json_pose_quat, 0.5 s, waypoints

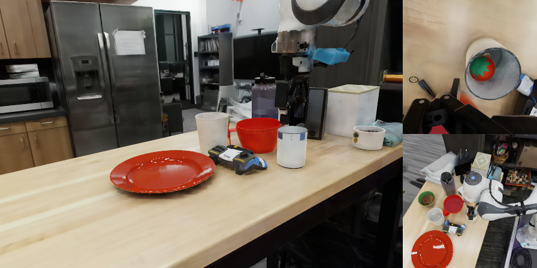R 437 56 118, 0 1 -100, -25 97 0, 87. Camera 22 621 288, 79 -54 -28, -58 -82 -5
{"arm": {"position": [0.437, 0.056, 0.118], "rotation": [0.002, -0.127, 0.992, 0.003], "gripper": 0.087}}

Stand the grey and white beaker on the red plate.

{"arm": {"position": [0.437, 0.055, 0.074], "rotation": [0.001, -0.122, 0.993, 0.001]}}
